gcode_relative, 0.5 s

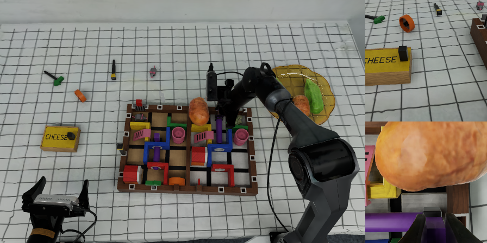R 387 -142 88, 11 30 -95, 99 -7 9, 14. L 172 281 132, 93 -8 -37, -11 -99 -5, 102. Camera 0 -2 866, 42 -3 -91, -4 -100 2

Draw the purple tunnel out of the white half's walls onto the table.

T1 G91 G1 X1.2 Y0.4 Z15.5 A0.0 B0.0 C0.0 S0.0
